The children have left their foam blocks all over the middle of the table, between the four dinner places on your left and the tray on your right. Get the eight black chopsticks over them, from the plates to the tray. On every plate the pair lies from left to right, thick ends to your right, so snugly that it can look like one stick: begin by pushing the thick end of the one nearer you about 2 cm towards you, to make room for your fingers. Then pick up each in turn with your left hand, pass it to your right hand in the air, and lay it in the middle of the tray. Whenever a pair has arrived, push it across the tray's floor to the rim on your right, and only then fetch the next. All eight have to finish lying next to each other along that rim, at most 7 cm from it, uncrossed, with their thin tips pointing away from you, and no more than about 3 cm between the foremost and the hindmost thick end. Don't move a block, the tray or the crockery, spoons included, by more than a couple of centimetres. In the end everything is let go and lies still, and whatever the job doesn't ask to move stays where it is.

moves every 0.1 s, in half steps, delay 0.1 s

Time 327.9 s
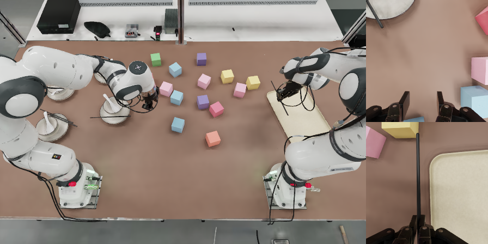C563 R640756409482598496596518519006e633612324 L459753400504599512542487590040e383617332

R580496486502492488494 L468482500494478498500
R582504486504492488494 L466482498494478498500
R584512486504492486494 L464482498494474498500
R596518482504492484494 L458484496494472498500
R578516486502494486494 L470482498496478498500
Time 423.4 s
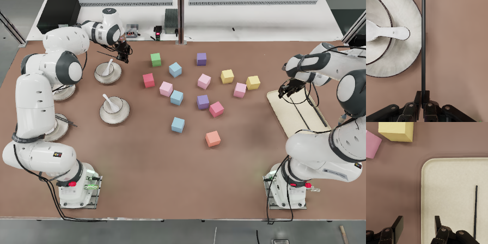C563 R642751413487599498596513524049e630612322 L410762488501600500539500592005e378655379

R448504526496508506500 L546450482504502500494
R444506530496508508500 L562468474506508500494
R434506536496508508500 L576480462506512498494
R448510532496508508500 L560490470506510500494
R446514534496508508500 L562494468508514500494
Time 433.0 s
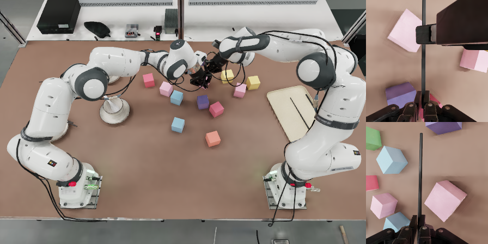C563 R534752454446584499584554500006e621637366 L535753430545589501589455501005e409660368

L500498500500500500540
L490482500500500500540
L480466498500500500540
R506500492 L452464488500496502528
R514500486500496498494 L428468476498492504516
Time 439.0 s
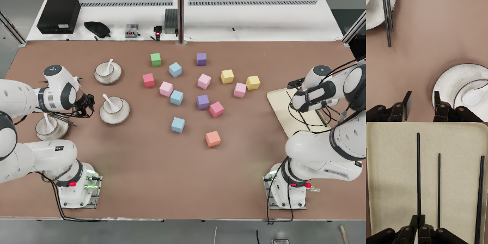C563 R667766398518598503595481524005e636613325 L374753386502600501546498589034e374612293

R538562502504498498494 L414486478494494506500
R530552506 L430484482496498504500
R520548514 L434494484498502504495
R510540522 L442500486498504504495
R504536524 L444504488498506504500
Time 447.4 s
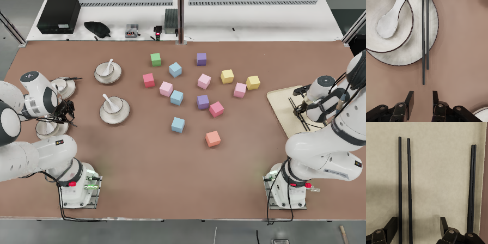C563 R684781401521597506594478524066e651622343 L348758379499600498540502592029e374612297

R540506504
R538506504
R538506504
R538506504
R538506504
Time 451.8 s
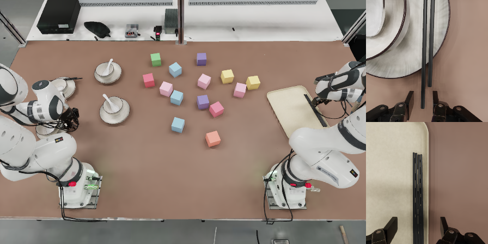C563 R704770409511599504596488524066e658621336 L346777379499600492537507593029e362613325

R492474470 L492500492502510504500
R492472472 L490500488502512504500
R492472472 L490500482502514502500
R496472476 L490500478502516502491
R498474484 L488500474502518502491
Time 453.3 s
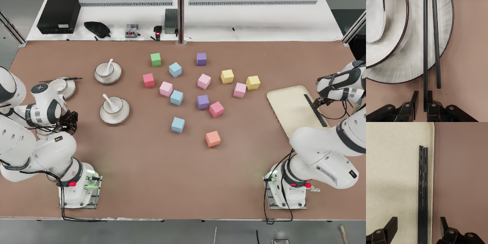C563 R703766405510599502596490525066e654618332 L344778375498600493546508588014e361613325

R502506506 L496490496
R502506506 L498492500
R502506506 L500494502
R502506506
R504504506
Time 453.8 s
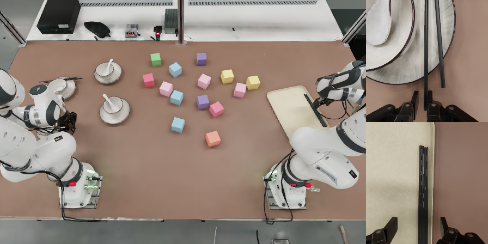C563 R703766405510599502596490525066e655618332 L343777374496600494548507587014e362613322

R504502504 L504504500
L504504500
L502504500
L502504500
L502504500
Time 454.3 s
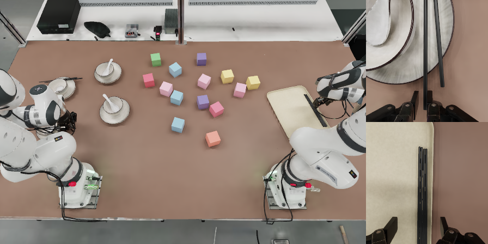C563 R703767406509600502596490525066e655619333 L343777374496600494549507587014e362612322

L502504500
L502504500
L502504500
L502504500
hold
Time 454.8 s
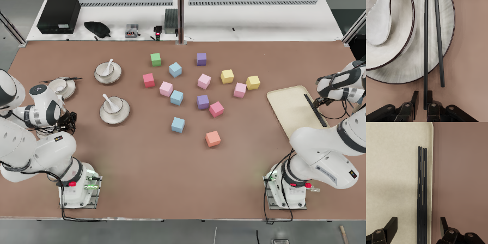C563 R703767405510600502596490525066e655619333 L343777374496600494548507587014e362612322

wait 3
R480494502 L502502502500500500486
R462488506500500502500 L502502502500500500486
R434480510498500506495 L500500504500500500487
R410470510498500508495 L500498504500498500494
R414468502496500506495 L500498504500498500494
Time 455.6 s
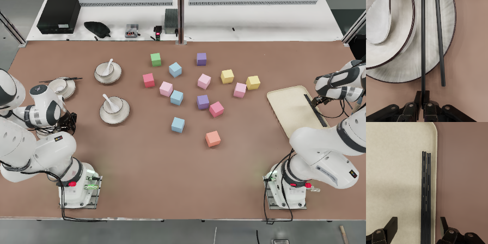C563 R699767408507600503597492525064e654619333 L343777373496600494548507587005e362613322

R410460494494500504500 L500488502500498500494
R408456490494500504500 L500476502
R418458488494502504500 L500472500
R414458488494500504493 L500460500
R410458488494500504493 L500448500
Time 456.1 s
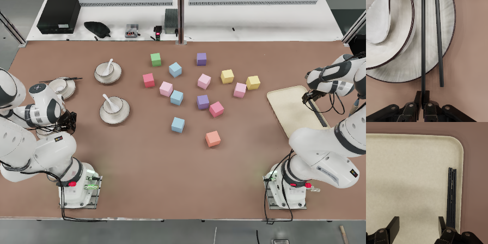C563 R684763411502600502597498525061e648616332 L343776374498600492547508588005e363612322

R420462488494500504494 L498446498
R414462488494500504500 L508448510504502504494
R412462488494500506500 L518454522506502504494
R420466488496500504500 L524464524504502504494
R416468490496500504496 L532456524
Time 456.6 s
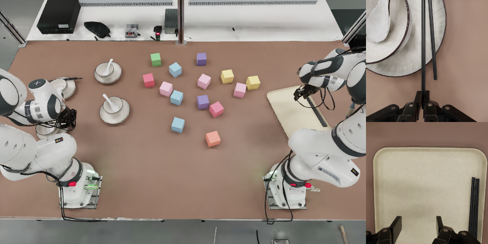C563 R669758414496600501597503525054e640614329 L345771376498600492548508587005e367611316

R412470490494502504500 L538444520
R420474488494502504500 L536440518504496504494
R422476488494504504500 L542424512506498504494
R424478490494508504500 L548414506508498504494
R422478492494510504500 L554404500508500504494
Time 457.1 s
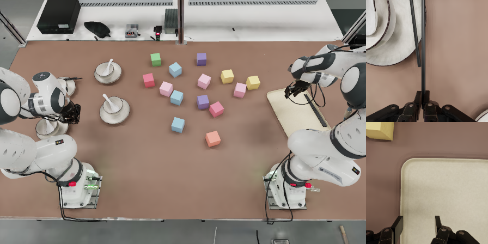C563 R654755415491600499596509526050e635613328 L353765381499600491550508586005e370611310

R440480490496508502500 L540420498508500506494
R438480492496508502500 L552438500510502504494
R436480492496508502500 L564458504512506502494
R426482494494510504500 L582472504512510500494
R440482492494508502500 L564482500510506500494
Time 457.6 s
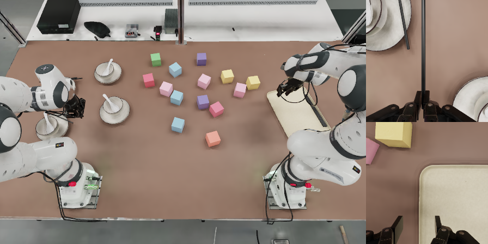C563 R642754417487599499596513524050e633613327 L364754383499600494554505584005e375612296

R438480496494508502500 L566486500510508500494
R434480498494508504500 L568488506512508498494
R426478500496510504500 L580488512514510498494
R438480500496508504500 L564488512514508500494
R436482498496508504500 L568490516512508498494
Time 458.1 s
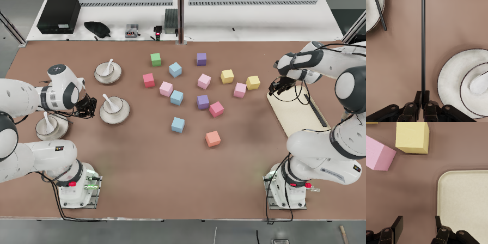C563 R631753418483599498596517522050e631613327 L379754384501600497562501578005e374612294

R434482500494508504500 L572490518512510498494
R426482500494510504500 L582492524514512496494
R438484500494508504500 L568494522512508496494
R434486502494508504500 L574498522510508494494
R430486502494508506500 L578500524508508494494
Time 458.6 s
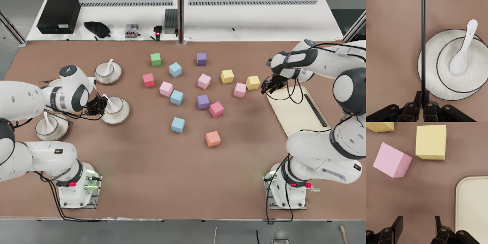C563 R620752419480598498596520520050e629613327 L393752386503600503569496572005e374612294

R422488504494510508500 L590502526508512492494
R434490504494508506500 L574504524506508494494
R432492504494508506500 L578504524506508494494
R426494506494508508500 L582504526508510494494
R418494508492508510500 L592502528508512492494
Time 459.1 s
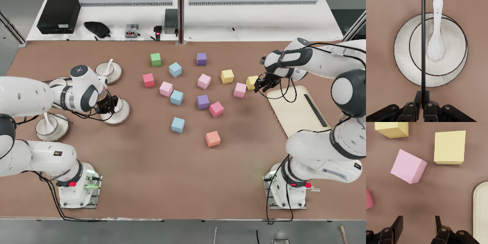C563 R609750420477597498596523518050e627613327 L407752389507600505576491565005e374612299

R430498508492508508500 L576502524508508492494
R428498508492508508500 L578502524506508492494
R424498510492508510500 L580500526508508492494
R416498510494508510500 L590500528508510490494
R428498510494508510500 L576500524506508492494
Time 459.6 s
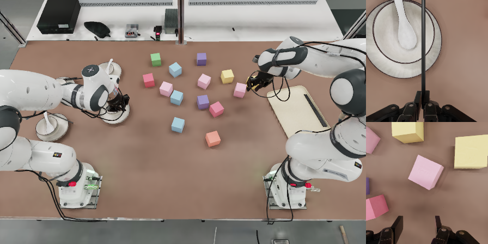C563 R598749422473596497595527516050e627614329 L422753392511599508581486557005e375611306

R426498510494508510500 L578500524506510492494
R424498514494510510500 L582500526506510492494
R416498516494510510500 L590500530508512490494
R428500514496508508500 L572500526508510492494
R426500514496508508500 L574502528508512492494
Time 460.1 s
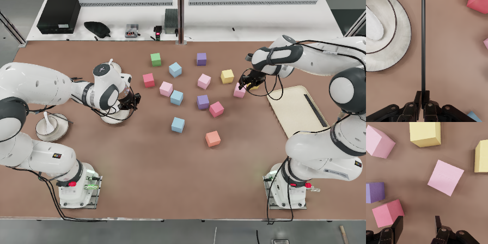C563 R586748423468595497594532514050e627615332 L437752394517598509585481549005e378612314

R422500514496508508500 L578502530508514494494
R414498516496510510500 L588500532508518492494
R426498514496508510500 L572500530508514494494
R424498512496508510500 L574502530508514494494
R424498514494508510500 L578502532508516494494
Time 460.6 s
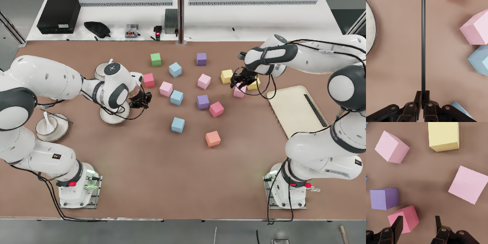C563 R575747425465593497593535512050e627616335 L452753396523597509588476541005e380614323

R414498516494510510500 L588500534508516492494
R426498514496508508500 L574500530506512494494
R424498514496508510500 L578500532506512492494
R422498514496508510500 L582500532508512492494
R414496514496510510500 L592500534508514490494
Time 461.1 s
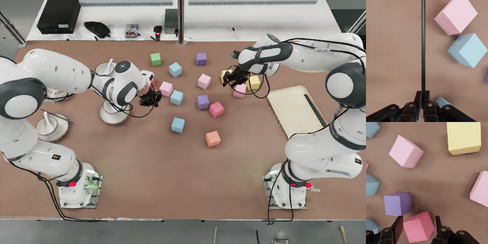C563 R563747427461592497591539510050e627618340 L466753399528596507590471532005e383617332

R426496512494508508500 L574500530508512492494
R422496512494508510500 L578500532506512492494
R420496514496508510500 L582500534508514492494
R414496516496508510500 L592498536508516492494
R426498512496508508500 L576498532508514492494
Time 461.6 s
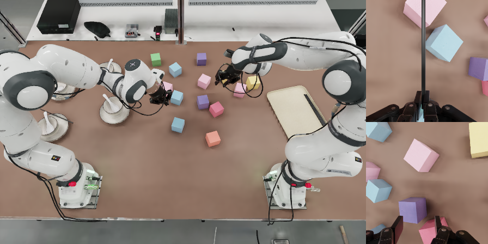C563 R552746429457590498590543508050e626620344 L481753402533594506591466523005e387621341

R424498512496508508500 L578500534506514492494
R422496514496508510500 L580502536508516492494
R416496516496508510500 L590500538508520492494
R430496514496506508500 L574500534508516494494
R424496516496506508500 L576502534506516494494
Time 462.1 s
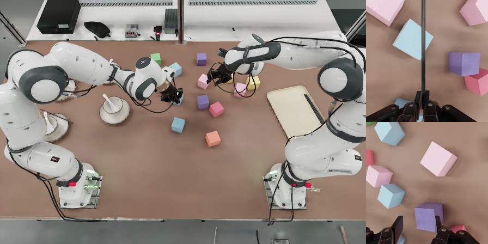C563 R540745430452588499588548506050e624622349 L496753404539592504591460515005e391627349

R418496518496508508500 L580502536506518494494
R412496520496508510500 L584500536506520494494
R410506518496508508500 L578498536506518494494
R418514518496506506500 L566500532506516496494
R428518518496506506500 L552500528506512496494
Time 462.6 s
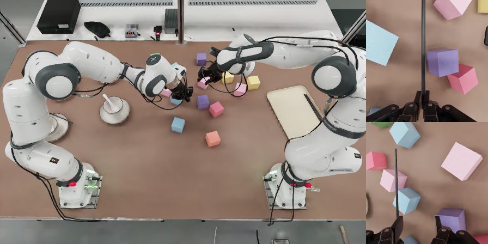C563 R527744432447585500585553503050e622626354 L510753407544590500589456506005e396634356

R444524516496504504500 L532498524506510498494
R456528514 L516496520506506500494
R468526512 L506494518506506502494
R474522512 L500494516506504502494
R476518510 L500492514506504502494
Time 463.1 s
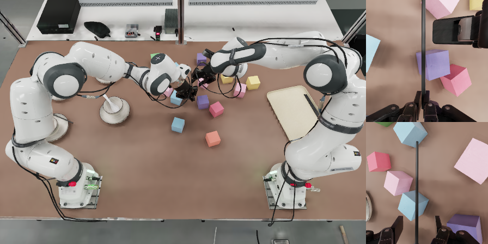C563 R519748433445583499583555502050e619631359 L516754409546589499589454504005e398638359

R476514508 L500494514506504502494
R476514508 L498494512506502502494
R476516508 L498498510
R478514508 L496500506
R482510508 L496502504
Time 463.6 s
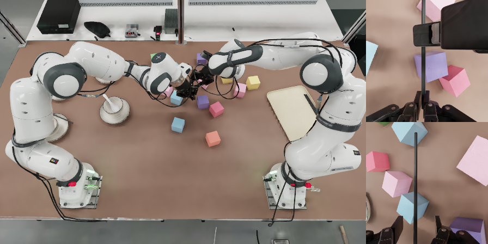C563 R517751433445583499583555502050e618633361 L516753410546589500589454500005e398638359

R486506508 L496502502
R488502508
R488500508
R488500506
R492500502
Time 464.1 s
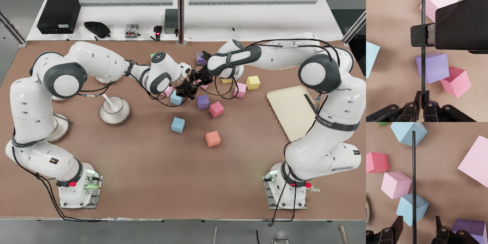C563 R515752434445584499584555501050e617634362 L515753411546589500589454501005e398638359

R496502500
hold
hold
hold
hold
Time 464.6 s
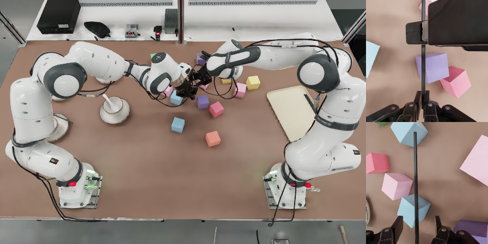C563 R515752434445584499584555500050e617635363 L516753410545589500589455501005e398638359

hold
R502498500500500500460
R502498500500500500460
R500498500500500500460
R502498500500500498465
R502498500500500498480
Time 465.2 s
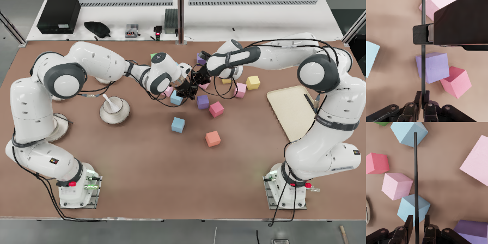C563 R514752434445584499584555500014e617635363 L516753410545589500589455501005e398638359

R502500500500500498490
R504500498500500500494
R504500498500500500494
R504500498500500500494
R504500498
R504500498
R504500498
R504500498
R504500498 L498498500500500500540
R504500498 L496498500500500500540
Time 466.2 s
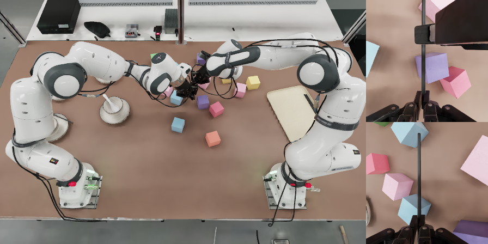C563 R514752434445584499584555500005e617635363 L516753410546589501589454501005e398638359

R504500498 L488482500500500500540
L482468500500500500540
R514498490500498498494 L454462494500496502529
R528498488 L428462486498490504516
R536496488502496496494 L422468480496490506505
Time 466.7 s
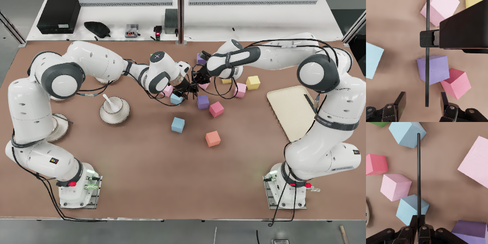C563 R515753434446584499584554500005e617635363 L513751412545589502589455501056e397636357

R560494484502496494494 L412476474496486506500
R580490478502494492494 L408484470496482506500
R594490472500494492494 L406490466496480506500
R600488466500494490494 L406492466496480506500
R600486462500494492494 L406492468496480506500
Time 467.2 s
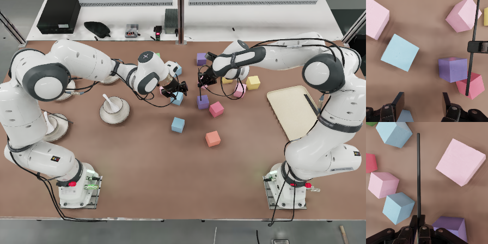C563 R527755434450586499586550502005e620632360 L497749410540592506591460511058e390627350

R598484460500492492494 L408490470496480504500
R574484464500494494494 L432488476498486502500
R576484464500494494494 L432488476498486502494
R576486464500494492494 L430490476498484504494
R586486462500494492494 L422490474496482504494
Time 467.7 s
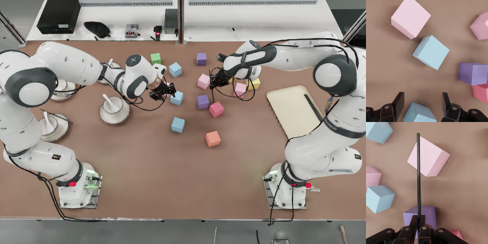C563 R544755430455589498589545504005e625626353 L481749407535593509591464521055e385621342

R570486468500494494494 L438490478498486504500
R574486468500494494494 L434488478498486504500
R576486468500494494494 L432488478498484504500
R584486466500494492494 L424490476498482504500
R570486470500494494494 L438490478498486502500
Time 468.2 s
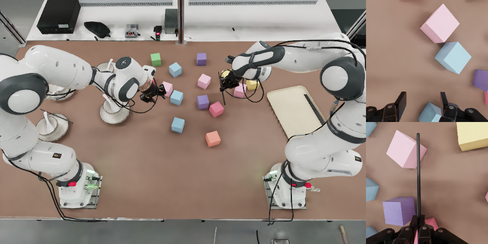C563 R559755426459591497591541507005e627621347 L467750405531595511589467531052e382617334

R572486470500494494494 L434490478498488504500
R576486470500494494494 L430488478498488504500
R586486470500494492494 L422490476498488504500
R572486474502494494494 L436490478498492504500
R576486474502494492494 L432490476498492506494
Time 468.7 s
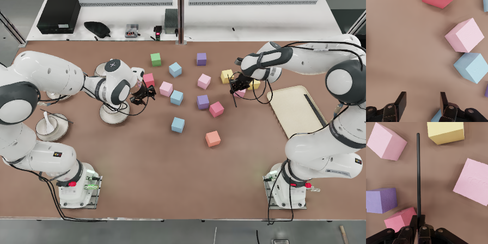C563 R574756423464593496593537509005e628618341 L453750403527595513586470542052e380614326

R580486472502494492494 L430490476496490506494
R588488470502494492494 L422490476496488506494
R574488474502494494494 L436490480496492504500
R576488474502494494494 L432490480496492504500
R578488474502494492494 L428490478496492504500
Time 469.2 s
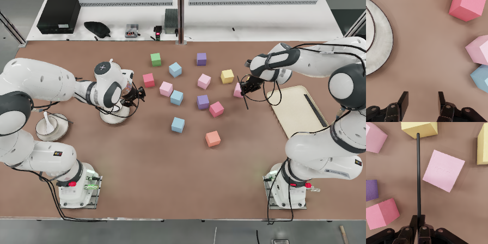C563 R589756420469595496594532512005e628616335 L440751401522597514582474550046e379613317

R586488472502494492494 L420490478494490506500
R572488476500494492494 L434490480496492504500
R576488474500494492494 L434488480496492504500
R580488474502492490494 L432490478494490504500
R592490472502492488494 L424490476494488504500
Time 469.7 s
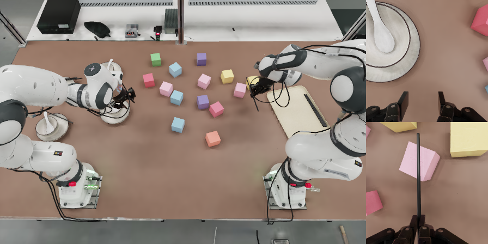C563 R602756416472596496595528513005e628614331 L426751399517598514578478558046e377612310

R578490474502492490494 L438490480494490502500
R582490474500492490494 L436490480494490502494
R586490472500490490494 L434490480494490502494
R594490472500490488494 L426490478494488502494
R578490476500492490494 L440490482496490502500
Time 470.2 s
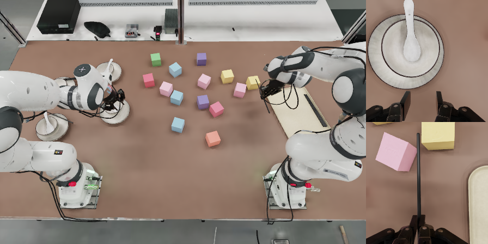C563 R617756413477597496596523516005e629613327 L412752396513598513573482566040e376612304

R580490474500492490494 L436488480496490502500
R582490474502490490494 L434488480494490502500
R594490470502490488494 L424490480494488504500
R578490474502492490494 L438490484494492502500
R580492474502492490494 L434490484494492504500
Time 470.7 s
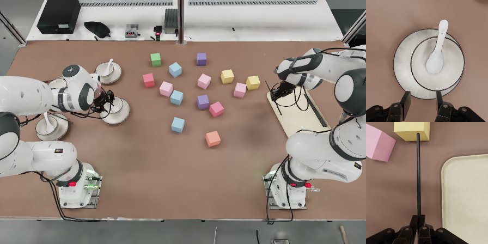C563 R633756410482598497596519518005e630612325 L399752394509599511566485574040e376612298

R582492476502490488494 L430490482494492504500
R594494476502490488494 L420490482494492506500
R578494480502492488494 L434490484494494504500
R580502480502492488494 L430490484494494504494
R582510480504492488494 L428490484494494504494
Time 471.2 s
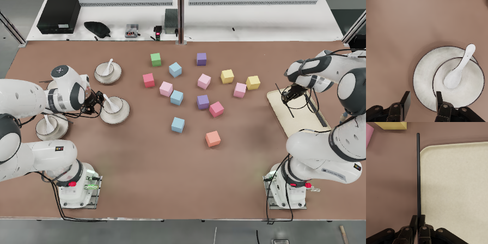C563 R648757406487599497597514521005e631612323 L386752392507599509558489581040e376613295

R588518478504492488494 L418490482494492506495
R572516482502494490494 L432490484494494504500
R570532484502494492494 L432490484494494504500
R568546488502494492494 L428490484494494504500
R574562490502494492494 L418490482492492504500
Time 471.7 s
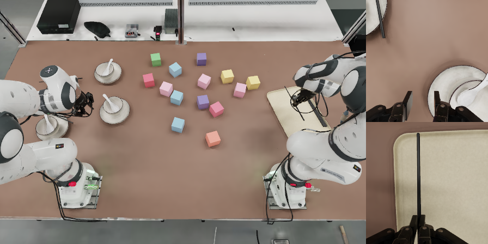C563 R661759402493600498597507522005e634612323 L372753389504600506550493586034e377613293

R560558492500494494494 L434490486494494504500
R560566494500496496494 L428492484492494504500
R560570496500496496494 L424492484492494504500
R566572498502496494494 L414494482492492502500
R550558502 L436492488494494502500
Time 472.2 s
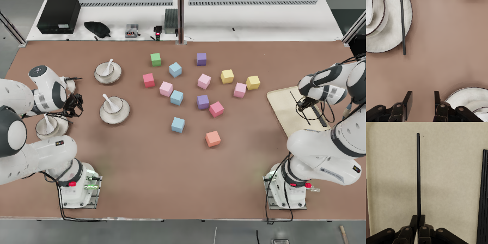C563 R673768399498600499597502524005e641614329 L358753387501600503541497591034e378613294

R536550506 L444500490e508498522
R522540510 L452508492494504500500
R518534514 L454514494494506500500
R518530514 L458518496494506500500
R516528514 L466520500494508498500
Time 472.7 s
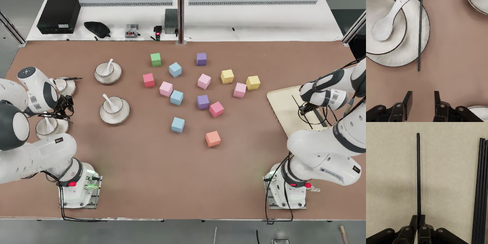C563 R679775397499600500597501525005e648617334 L347753384499600502536498593034e379613296

R514524514 L478520504496508498500
R510524514 L480520508496508498500
R508522514 L482518508498508498500
R506522514 L480518508498510498500
R506522514 L480518508498510498500
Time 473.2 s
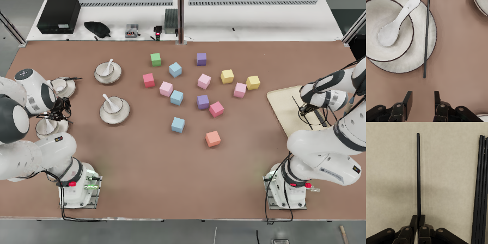C563 R680777397499600500597501525005e649618336 L343755383499600501535499594034e378612299

R506524514 L478518508498510498500
R506522514 L482516508498508498500
R506520514 L486514510498508498500
R504516514 L490512510498510498500
R504514514 L494508510498510498500
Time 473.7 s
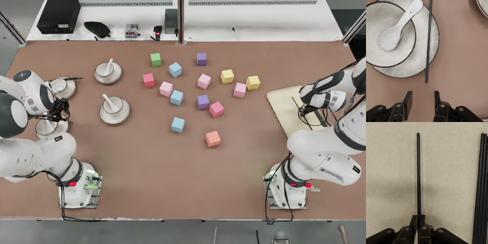C563 R680778397499600500597501525005e651619337 L341757382499600501535499594034e377612302

R502512512 L494508510498510496500
R502510508 L494506510498510498500
R500506506 L494506510498508498500
L496506512498506498500
L496504512
